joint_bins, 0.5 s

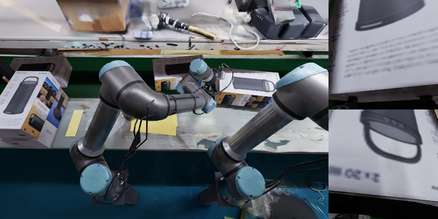R joints 31 -66 98 -110 -54 28, 536 -639 117, 43 45 -79, 90 -12 42, 88. L joints 37 -51 88 -164 -95 229, 585 -280 113, 30 -53 -79, -90 11 -42, 88. Camera -113 29 953, 52 1 -86, 2 -100 0

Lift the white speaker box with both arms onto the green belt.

132 141 112 132 128 127 255 128 137 116 131 130 125 255
